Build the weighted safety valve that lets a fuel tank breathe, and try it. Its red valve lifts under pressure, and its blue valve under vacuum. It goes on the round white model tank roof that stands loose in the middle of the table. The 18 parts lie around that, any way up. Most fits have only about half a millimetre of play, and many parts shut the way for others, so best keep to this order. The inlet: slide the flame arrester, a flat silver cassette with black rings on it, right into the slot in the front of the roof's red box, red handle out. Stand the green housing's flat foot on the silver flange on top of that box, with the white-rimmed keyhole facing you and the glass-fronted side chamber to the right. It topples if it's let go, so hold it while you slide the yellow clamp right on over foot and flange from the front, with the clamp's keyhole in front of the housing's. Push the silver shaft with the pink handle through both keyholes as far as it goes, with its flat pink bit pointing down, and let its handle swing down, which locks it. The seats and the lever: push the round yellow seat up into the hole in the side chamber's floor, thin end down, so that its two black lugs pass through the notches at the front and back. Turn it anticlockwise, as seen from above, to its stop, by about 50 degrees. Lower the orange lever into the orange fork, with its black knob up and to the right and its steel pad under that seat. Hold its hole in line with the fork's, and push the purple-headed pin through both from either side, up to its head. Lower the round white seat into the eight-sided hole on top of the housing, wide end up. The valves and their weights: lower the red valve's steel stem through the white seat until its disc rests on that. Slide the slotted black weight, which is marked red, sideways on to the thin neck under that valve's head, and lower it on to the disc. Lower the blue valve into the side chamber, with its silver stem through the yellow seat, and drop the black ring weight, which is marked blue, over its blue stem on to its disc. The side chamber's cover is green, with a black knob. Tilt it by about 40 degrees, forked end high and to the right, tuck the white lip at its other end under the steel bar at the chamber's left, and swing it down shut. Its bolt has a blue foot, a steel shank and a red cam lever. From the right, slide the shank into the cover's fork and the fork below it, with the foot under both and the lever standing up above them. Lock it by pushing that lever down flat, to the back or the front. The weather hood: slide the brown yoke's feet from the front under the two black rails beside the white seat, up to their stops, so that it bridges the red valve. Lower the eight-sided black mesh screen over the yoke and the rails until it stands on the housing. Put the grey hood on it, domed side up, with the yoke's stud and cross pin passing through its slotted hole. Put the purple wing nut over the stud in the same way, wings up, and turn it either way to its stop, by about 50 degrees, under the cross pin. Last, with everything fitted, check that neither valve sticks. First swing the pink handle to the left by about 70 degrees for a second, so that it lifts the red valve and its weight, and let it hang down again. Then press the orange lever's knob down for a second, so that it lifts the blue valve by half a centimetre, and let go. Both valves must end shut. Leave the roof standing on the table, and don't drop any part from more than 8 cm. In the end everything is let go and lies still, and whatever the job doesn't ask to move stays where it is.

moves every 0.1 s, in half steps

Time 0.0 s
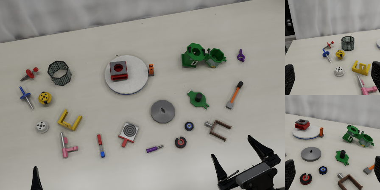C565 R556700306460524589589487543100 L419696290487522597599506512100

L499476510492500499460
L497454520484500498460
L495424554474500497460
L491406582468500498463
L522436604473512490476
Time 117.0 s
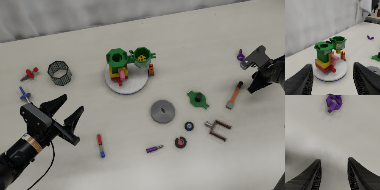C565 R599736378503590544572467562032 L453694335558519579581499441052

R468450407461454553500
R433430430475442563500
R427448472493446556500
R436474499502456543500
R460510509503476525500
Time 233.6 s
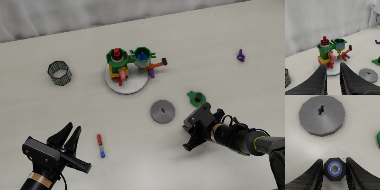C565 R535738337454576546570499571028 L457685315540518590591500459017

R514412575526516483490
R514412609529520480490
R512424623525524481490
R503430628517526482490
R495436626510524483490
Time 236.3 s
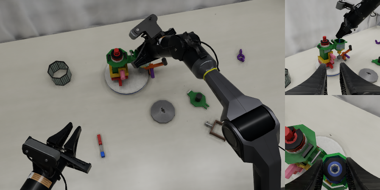C565 R497706386453576545569500572028 L457685315540518590591500459017

hold
hold
hold
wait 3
R502500500
R506500501499500504490
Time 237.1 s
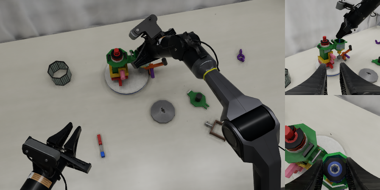C565 R497707386453576545569501572028 L457685315540518590591500459017

R504504501
R506510503
R506512503
R505512505
R505510505
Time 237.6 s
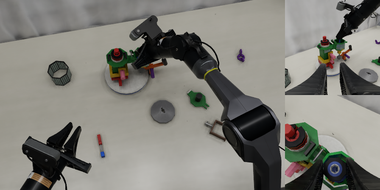C565 R497708386451576543568502573028 L457685315540518590591500459017

R505508505
R505506505
R505504505
R505504505
R505504505
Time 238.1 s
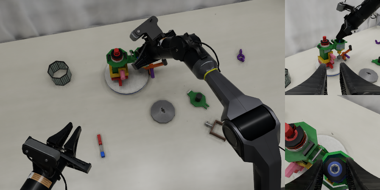C565 R497708386451575544569502573028 L457685315540518590591500459017

R504502503
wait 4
R502498500
hold
R502502500
R500504500
R500506500
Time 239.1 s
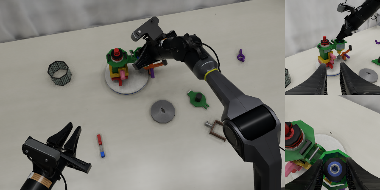C565 R498709386452575544569502572028 L457685315540518590591500459017

R498506500
R498506500
R496506499
R496506499
R496504497
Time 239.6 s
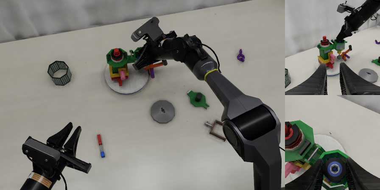C565 R498709386452575545569502572028 L457685315540518590591500459017

R496504497
R496506497
R496504497
R496504497
R496502497
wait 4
R500500500498500498515
R500500500498500498515
R500500500500500498512
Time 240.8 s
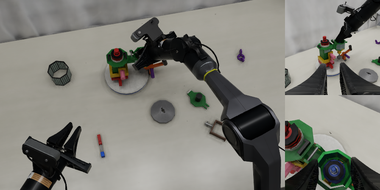C565 R498710387452575545569502572040 L457685315540518590591500459017

hold
hold
hold
hold
hold
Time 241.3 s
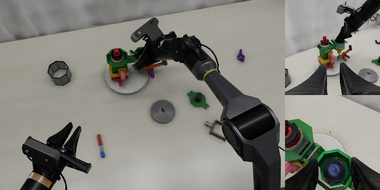C565 R498710386452576545569501572040 L457685315540518590591500459017

R509484493
R518472488502502502500
R520466470503506510500
R517464452504510515500
R519490448505526523500
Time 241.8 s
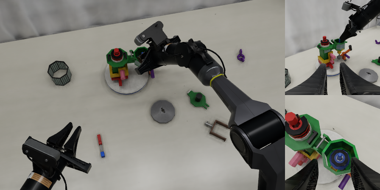C565 R501707380451574546572504570040 L457685315540518590591500459017

R521514446506538529500
R546540442506552527500
R573554435507560523500
R599554437508562513500
R613550441509560505500
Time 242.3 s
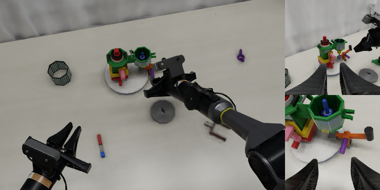C565 R513718365461567563590514542040 L457685315540518590591500459017

R623542442510556497500
R631538441512552489500
R636532437510548485500
R636528437510544483500
R611530454510536485500
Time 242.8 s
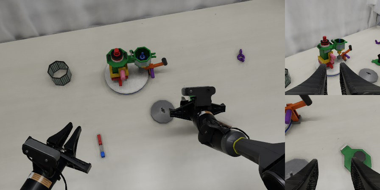C565 R539727352489566574599504511040 L457685315540518590591500459017

R586532473508526487500
R551528495507516493500
R527530506505506495500
R515522506
R514512502
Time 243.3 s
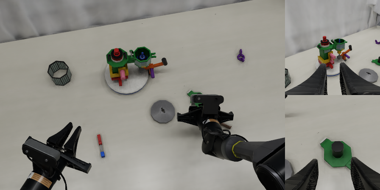C565 R545731351496564577600502503040 L457685315540518590591500459017

R514506500
R516506498
R516506498
R516506498
R512504498
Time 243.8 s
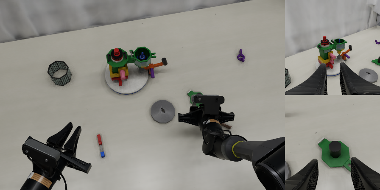C565 R546732350497563577600501503040 L457685315540518590591500459017

R508502499
R504502501
hold
hold
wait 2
R498512512
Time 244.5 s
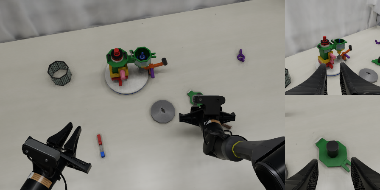C565 R547733351498563577600500502040 L457685315540518590591500459017

R496522528
R495526536
R492520543
R492518543
R492516543
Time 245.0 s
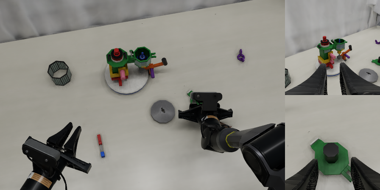C565 R547739356499565576600499503040 L457685315540518590591500459017

R493510533
R495504526
R496498518
R494494513
R494494511
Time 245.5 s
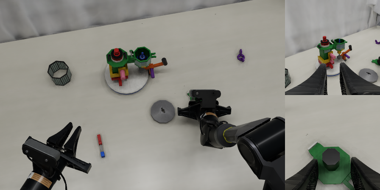C565 R547741359499565576600499503040 L457685315540518590591500459017

R495492509
R495492509
R495492509
R495494507
R497496506
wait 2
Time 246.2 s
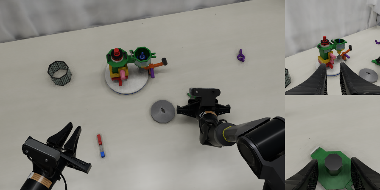C565 R546741360498563577600500502040 L457685315540518590591500459017

hold
hold
R500500500498500500460
R500500500498500500460
R500500498498500500475
R501502496498502500481
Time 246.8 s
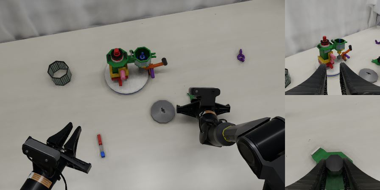C565 R546740361498563577600500502020 L457685315540518590591500459017

R501502496498502500482
R500502498498500500482
hold
hold
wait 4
R496488497
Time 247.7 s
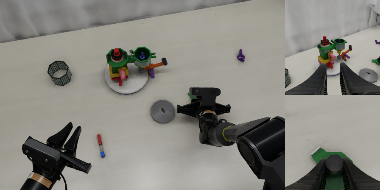C565 R546740360499564577600500502020 L457685315540518590591500459017

R495474495
R479448491500494502490
R465424489505488505490
R430414481507472507490
R401416473507458509490
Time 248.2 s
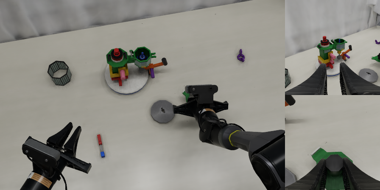C565 R539730357489565576599503512020 L457685315540518590591500459017

R380428480503450506490
R368434490501446504490
R365438502500442498490
R364438506499438494490
R368436508500432482490
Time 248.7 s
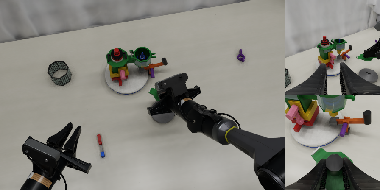C565 R511717356459566563586505551020 L457685315540518590591500459017

R372440507500428472490
R401444517500432454490
R428444527502436440490
R473442549507454430490
R507440568512466425490
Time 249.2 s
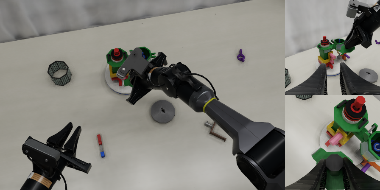C565 R492704362460580544551480583020 L457685315540518590591500459017

R535448587515488433490
R547458601516502442490
R541482598513510461490
R536498596511514475490
R517516569508510487490
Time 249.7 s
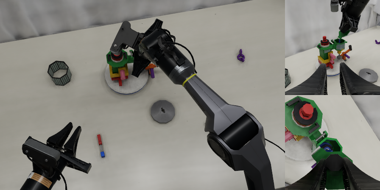C565 R499698381487585551541458581020 L457685315540518590591500459017

R500524544507508493490
R489520521504504499490
R487514510
R489504507
R489498507506500503490
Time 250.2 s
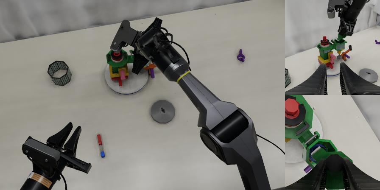C565 R499702384491585551542456580020 L457685315540518590591500459017

R489496507506500503490
R491496507505500505490
R491496507503500504490
R491498507
R491496507
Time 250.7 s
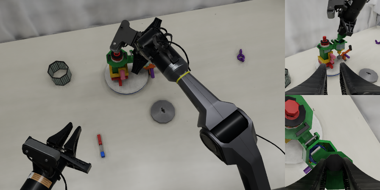C565 R499702385491585552542456579020 L457685315540518590591500459017

R493496505
R496496503
R496498501
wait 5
R502500500
R502500500500502502490
R498502500
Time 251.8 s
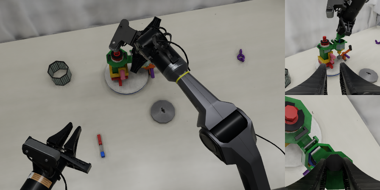C565 R498702385490584553542455579020 L457685315540518590591500459017

R494506497500500500490
R492506497
R492508497
R496508499
hold
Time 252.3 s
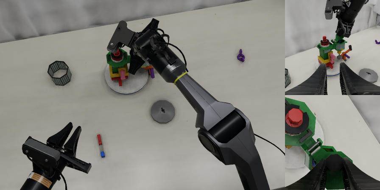C565 R496703385490584553542456579020 L457685315540518590591500459017

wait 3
R498500500
R496504497498498500490
R496504497
R500504500498500500490
R498504500
R498504498
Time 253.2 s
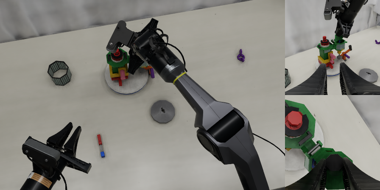C565 R496703385490584553543455579020 L457685315540518590591500459017

R496506497
R494506497500500500490
R492508497
R490508497
R492508497
